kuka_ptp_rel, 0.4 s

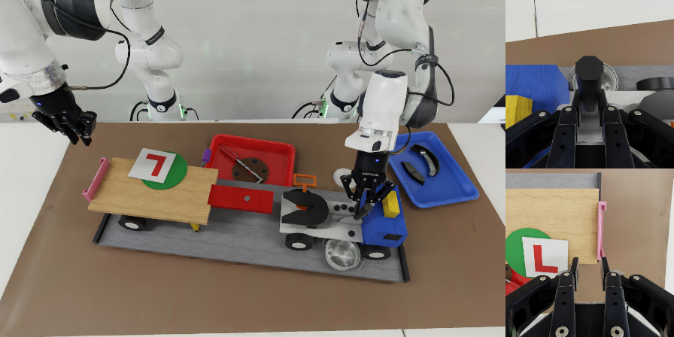R joints -3 -2 -3 -93 0 91 3, 546 -458 364, 0 -1 -100, -15 -99 1, 28. L joints -12 4 -7 -118 13 160 -16, 684 240 236, 59 -8 -80, -16 -99 -2, 20. Camera 1029 -78 907, -58 5 -81, 4 100 3

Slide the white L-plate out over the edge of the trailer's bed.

R: PTP_REL {A1 -0.47, A2 0.36, A3 -0.50, A4 2.36, A5 0.02, A6 -1.95, A7 -1.00}
R: GRIP(27.6)
L: PTP_REL {A1 0.04, A2 0.19, A3 -0.05, A4 0.25, A5 0.06, A6 -0.05, A7 -0.05}
L: GRIP(0.4)
